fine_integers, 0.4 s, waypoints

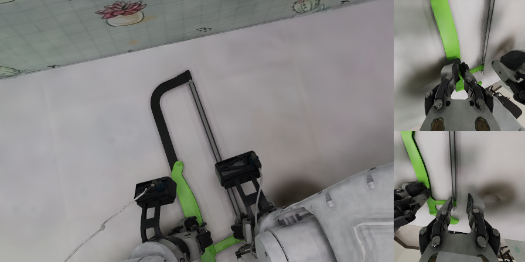R 306 5 49, 21 6 -98, -1 -100 -6, 32. L 312 101 20, 12 -46 -88, -12 -89 44, 0. Camera 355 95 786, 17 -7 -98, -35 -94 0
30619,534,4863,-30634,281,-3270,3218,31194,10054,2010,26632,-1297,1956,0

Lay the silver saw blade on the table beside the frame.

36101,1441,4793,-30590,256,-4541,3221,30314,10643,850,26847,-1170,1622,0
